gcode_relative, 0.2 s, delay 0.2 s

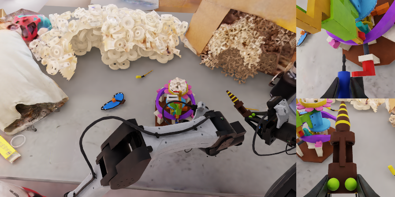R 345 -308 188, 65 65 -39, 71 -70 3, 30. L 309 -72 136, 64 43 -64, 4 -85 -52, 13. Camera -66 -12 752, 62 8 -78, 13 -99 0

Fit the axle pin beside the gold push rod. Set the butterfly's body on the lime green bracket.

T1 G91 G1 X0.5 Y-0.4 Z0.3 A-0.1 B0.3 C0.2 S0.0
T2 G91 G1 X1.4 Y-0.6 Z-6.6 A-0.1 B0.1 C-0.3 S0.0
